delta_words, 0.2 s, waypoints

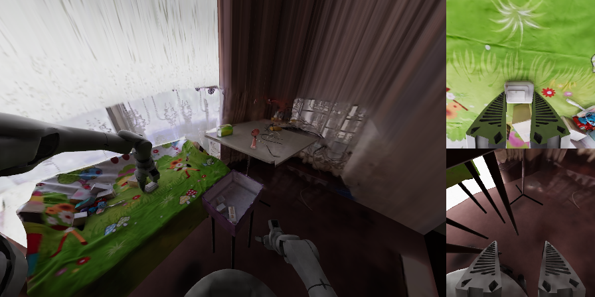R 252 855 390, 0 87 50, 100 1 0, 119. L -462 575 553, -26 95 17, -54 0 -84, 71. Base. Camera 598, -1 50 87, 100 1 0

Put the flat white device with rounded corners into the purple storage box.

R right 0 L right 37 up 10 away 24 tipaway 1 cw 7 tipright 1 close 3 B500500500
